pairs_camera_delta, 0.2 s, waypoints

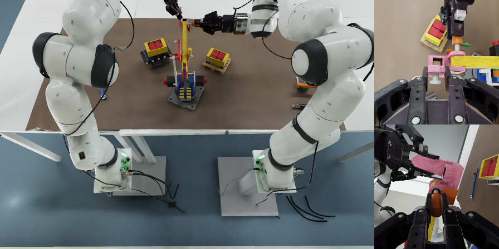R 45 -461 971, -100 -2 1, 1 22 98, 17. L -36 -500 966, 50 40 77, 1 88 -47, 27. Camera 982, -2 -42 -91

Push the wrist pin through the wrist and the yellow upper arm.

R: position x=-6 y=-3 z=-1 rotation rx=-5.2 ry=-2.8 rz=-1.1 grip=-16 | L: position x=+0 y=+0 z=+0 rotation rx=-0.1 ry=+0.0 rz=+0.0 grip=-27
